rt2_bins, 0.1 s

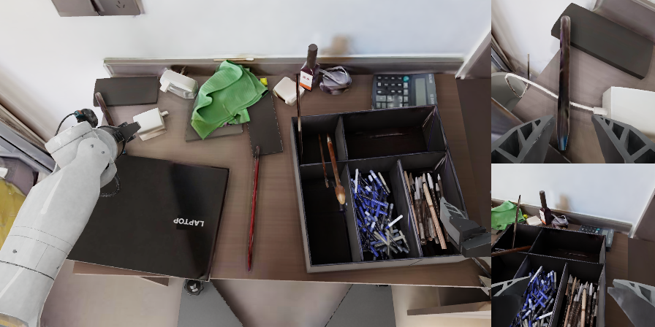R 356 -295 236, 77 24 -59, 29 -96 -1, 79. L 547 363 46, 54 17 -82, 49 -86 14, 35. Camera 170 -3 843, 37 8 -93, 4 -100 -7

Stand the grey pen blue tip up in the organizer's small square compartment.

0 128 128 128 128 128 128 0 129 130 127 130 128 129 147
